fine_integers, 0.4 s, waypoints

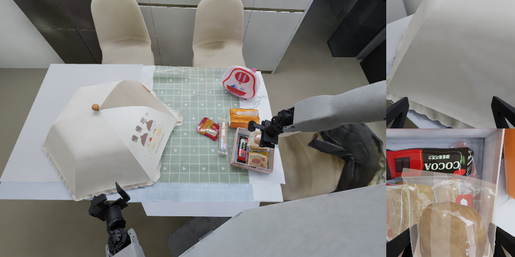R 304 -444 117, 12 10 -99, 69 -72 0, 74. L 449 260 170, 94 2 -34, 2 -100 0, 89. Base. Head -32 64. Camera 181 19 964, 37 -23 -90, -53 -85 0
30394,-44425,11723,-28567,-11478,-2264,7414,44898,25993,16994,-25629,-295,-17895,8892,0,0,0,-5534,11214

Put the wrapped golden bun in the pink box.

29537,-45296,9444,-28601,-11484,-2132,3324,44901,25991,16988,-25634,-294,-17890,8892,-19,-2,6,-5505,11232
